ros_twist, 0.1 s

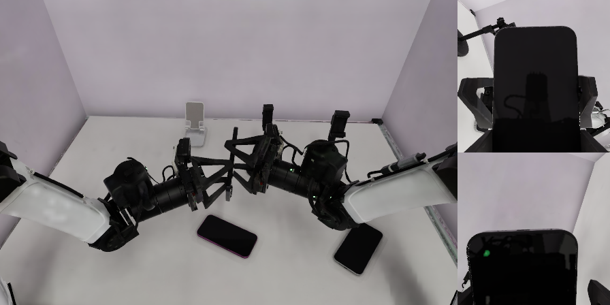R 303 3 241, 37 93 7, 28 -4 -96, 93. L 260 15 234, 39 -91 11, -31 -2 95, 72. Camera -170 4 676, 75 1 -67, 2 -100 1

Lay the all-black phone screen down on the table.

right_twist: {linear: {x: -0.008, y: 0.004, z: -0.002}, angular: {x: -0.01, y: 0.00, z: 0.05}}
right_gripper: {position: 0.094}
left_twist: {linear: {x: -0.007, y: -0.003, z: -0.005}, angular: {x: 0.00, y: 0.00, z: -0.05}}
left_gripper: {position: 0.050}
